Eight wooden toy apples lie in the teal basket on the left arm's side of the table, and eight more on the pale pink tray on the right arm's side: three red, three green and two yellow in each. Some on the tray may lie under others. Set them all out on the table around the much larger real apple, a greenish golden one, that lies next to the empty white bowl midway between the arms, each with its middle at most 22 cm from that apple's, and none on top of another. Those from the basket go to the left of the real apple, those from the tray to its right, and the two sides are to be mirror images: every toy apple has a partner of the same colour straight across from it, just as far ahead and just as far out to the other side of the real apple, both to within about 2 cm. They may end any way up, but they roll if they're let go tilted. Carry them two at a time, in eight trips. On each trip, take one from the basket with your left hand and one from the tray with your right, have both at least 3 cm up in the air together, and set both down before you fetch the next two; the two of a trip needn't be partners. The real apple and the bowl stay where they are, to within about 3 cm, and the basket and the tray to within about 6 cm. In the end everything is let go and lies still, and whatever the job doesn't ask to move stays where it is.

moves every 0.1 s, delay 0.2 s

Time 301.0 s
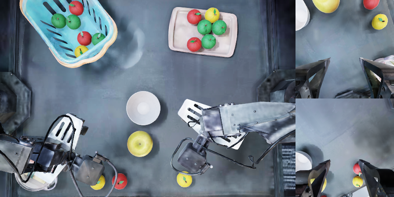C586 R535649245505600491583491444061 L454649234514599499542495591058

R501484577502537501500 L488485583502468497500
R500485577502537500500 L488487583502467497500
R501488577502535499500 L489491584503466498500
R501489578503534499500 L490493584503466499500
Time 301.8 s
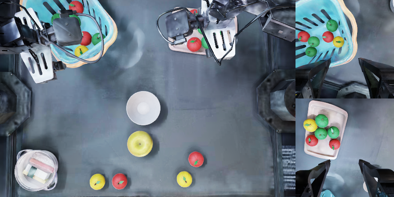C586 R536640300499600496512496401061 L444641291514598516467489594056

R501515564501519500500 L491525570502479499500
R501527549501514500500 L492540554501484500500
R499534526501508500500 L497543530501492500500
R498534510500503500500 L497544513500496501500
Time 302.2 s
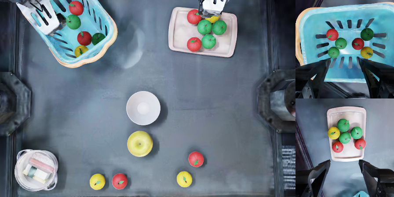C586 R537643325499600497484497401061 L439646317509597522441487580056

R499522502 L499528504
R501512499 L499513502
R500503499 L498505502
L498504502
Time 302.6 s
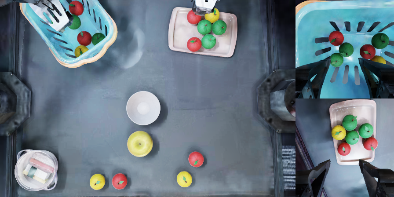C586 R536653329499600497480497402061 L439657322508597523438487577056

L498504502
L498503502
L498503502
L498503502
L498503502
L498502502
L498502502
L498502502
L499502501
L499502501
L498502501
L498502501
L498502501
L499501501
L499501501
L499501501
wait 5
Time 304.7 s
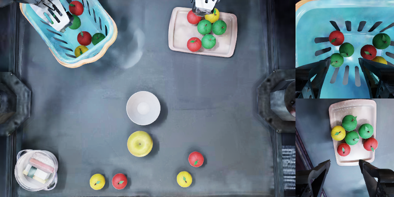C586 R537653329499600497480497402061 L439658322508597523437487576056

hold
R500512501501503500500 L500510500
R500524501501506500500 L500522500
R499540500501510500500 L501533501
R499550499501512500500 L501539502
R500544499501508500500 L502533503
R499534499 L502526503
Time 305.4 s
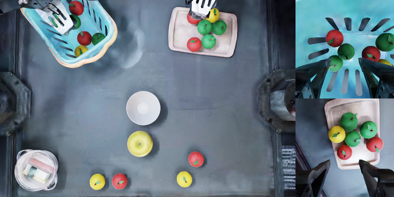C586 R537662330498600498471498404061 L439666322508597523437487576056

R499525499 L501520503
R499522499 L501517504
R499514498 L500511502
R500508498 L499506500
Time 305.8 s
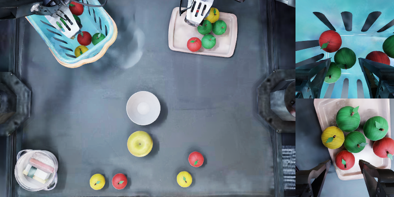C586 R537674330498600499466499406061 L440676323508597523437487576056

R499504498499500499468 L499502499500500500474
R500503498499500499468 L498501499500500500474
R499501499500500500480 L499501499500500500485
R498501499500500500485 L499501499500500500488
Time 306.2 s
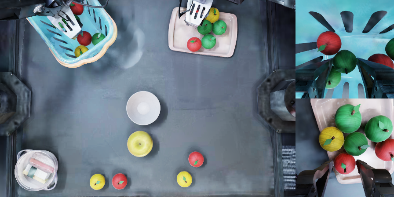C586 R537676330498600499466499406048 L440677324508597524437487576044

R499501499500500500485 L499501499500500500488
R499501499500500500485 L498501499500500500488
R497486501501500501490 L501489501501500499490
R495471503502500502490 L503477503502500498490
R494454499502499502490 L503464503
R493442496502498503490 L504455504502500497490
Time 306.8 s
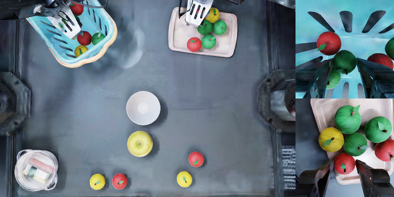C586 R537675330499600499466498406046 L440677324508597524437487576043

R491448471501493502490 L504445497501502498490
R488456449501487501490 L504437491501503498490
R482467430501482501490 L506439476500507499490
R482476422500479500490 L509443464499511500490
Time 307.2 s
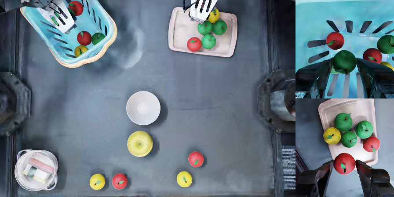C586 R536659325498600499471499404046 L439663323508597523436487576043

R483482421500478500490 L511452451497515501490
R484485421500478500490 L511458446496517502490
R482486421501477501490 L511466441495520503490
R480486420501476501490 L511472439494522505490
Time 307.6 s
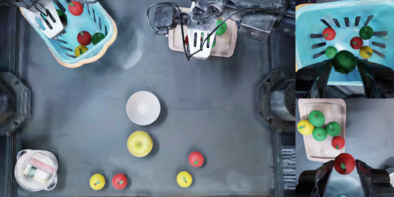C586 R529651298498600499496499400046 L440647311508598519445488583043

R480492420500476500490 L511479436494524506490
R481496420500476499490 L511483435494525506490
R480497421500477500490 L511490435494527507490
R480497420500478500490 L510494435495528509490
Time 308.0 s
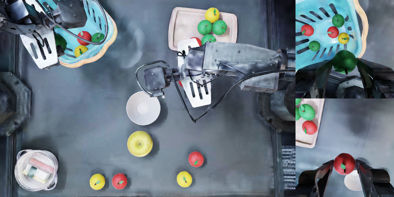C586 R524648269498600499525499403046 L443639290504599509468492594043

R479498419500479500490 L510501435496528509490
R479498419500480501490 L510505434496528509490
R480501419500481501490 L510512436497527508490
R480503420500482501490 L509518438497526507490
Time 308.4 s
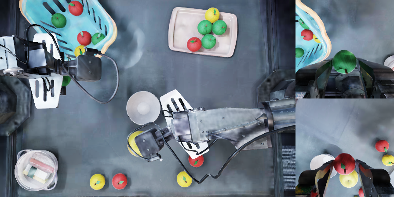C586 R518647241500600498550499414046 L446639268494600503500497600043

R481507420500483501490 L507531446498523506490
R481511420500485501490 L505541452499520505490
R483521432499488501490 L502548468500513503490
R486530446499491501490 L500552481500508502490
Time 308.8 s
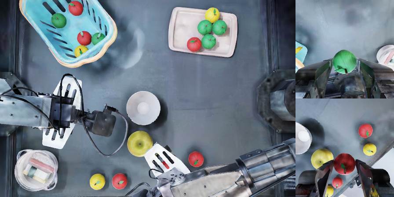C586 R512650213500600498568499427046 L449647249486599503528501596043

R492536470500495500490 L499543492499504500490
R496537487 L499532495
R498522496 L498517497
R500510500 L498508497
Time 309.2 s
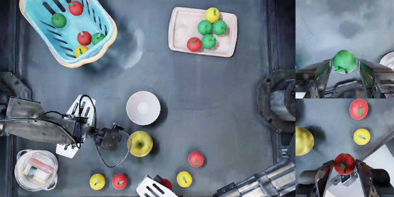C586 R509661196501600498576498435046 L450663243485599504535501594043

L498502497
L498500497
L498500497
L498500497
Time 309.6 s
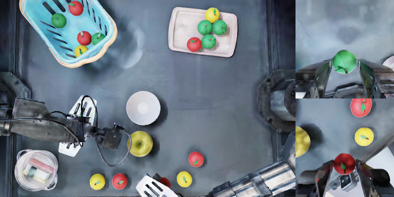C586 R509665196501600498576498435046 L450666243485599504536501593043

L498500497
L498500497
L498500497
L498500497
L498500498
L498500499
L498500499
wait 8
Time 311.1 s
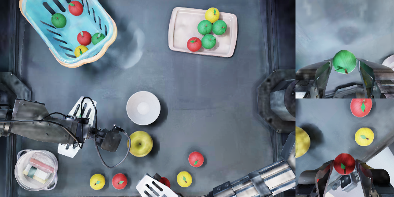C586 R509666196501600498575499434046 L450667242485599504537502593043

R499510499 L500511499
R500521499 L500522499
R499527499 L500527500
R500530500 L500526500
R501527500 L500522500
R501524500 L500519500
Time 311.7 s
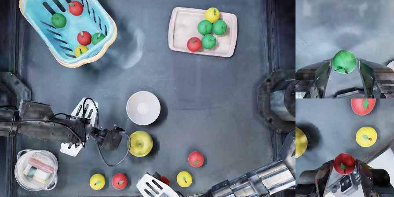C586 R509670195499600498575499434046 L450673242485599504537502593043

R501517500 L500512500
R501512501 L499507500
R500508501501500499517 L499503500500499501520
R501507501501500499517 L499503500500499501520
